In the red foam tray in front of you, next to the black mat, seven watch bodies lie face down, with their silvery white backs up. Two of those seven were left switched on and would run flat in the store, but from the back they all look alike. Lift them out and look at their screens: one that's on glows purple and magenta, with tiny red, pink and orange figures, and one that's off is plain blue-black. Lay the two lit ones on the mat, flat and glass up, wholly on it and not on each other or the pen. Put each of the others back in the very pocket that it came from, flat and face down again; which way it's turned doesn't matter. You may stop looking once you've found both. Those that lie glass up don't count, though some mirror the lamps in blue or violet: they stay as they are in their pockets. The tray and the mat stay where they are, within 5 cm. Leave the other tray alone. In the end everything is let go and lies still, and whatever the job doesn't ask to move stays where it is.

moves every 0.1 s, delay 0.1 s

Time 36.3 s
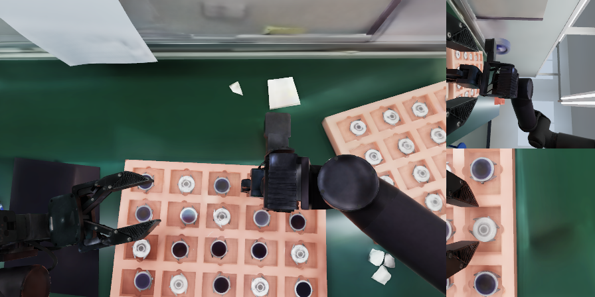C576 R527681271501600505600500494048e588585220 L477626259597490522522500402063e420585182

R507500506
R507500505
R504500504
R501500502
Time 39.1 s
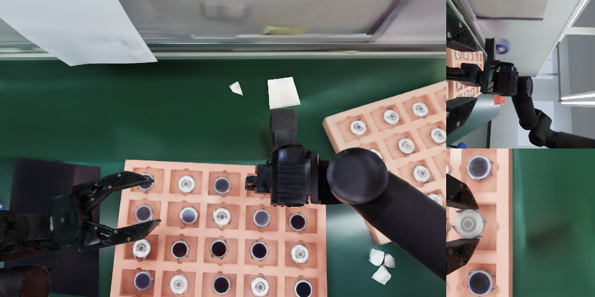C576 R528679272495600504600506496041e591583221 L477626259597490522522500402063e420585182

R494457500499496517490e525487493
R490463497498496518490e520489494
R488466496498496518490
R486468496498495517490
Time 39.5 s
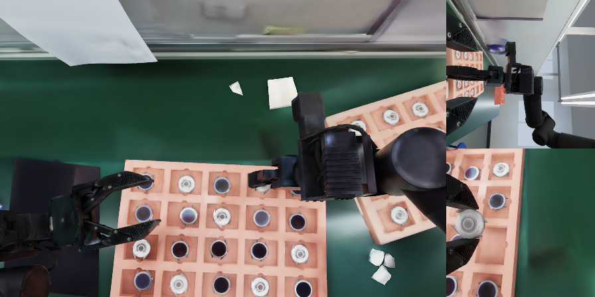C576 R523660271466594500594534502041e602577219 L477626259597490522522500402063e420585182

R486470495498495517490
R484470496498495518490
R485470497498496517490
R484471497498496517490
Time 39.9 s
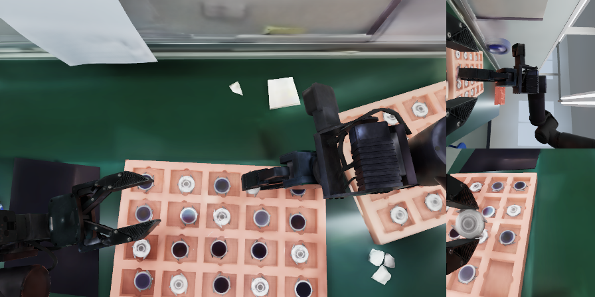C576 R515648269443582494582558506041e606574220 L477626259597490522522500402063e420585182

R484472496498496518490
R485472497498496517490
R485473497498496517490
R484472497498495518490
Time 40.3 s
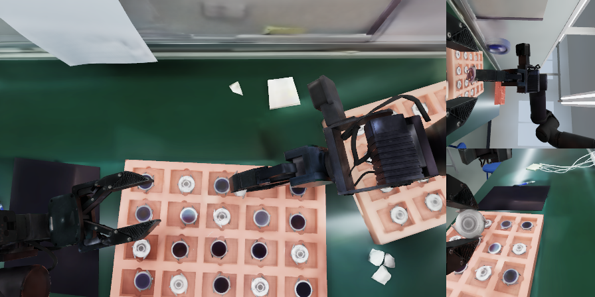C576 R508635267424563487563577509041e607573221 L477626259597490522522500402063e420585182

R483471496498495518490
R485475498498496515490
R487479497498497513490
R493488499499499507490
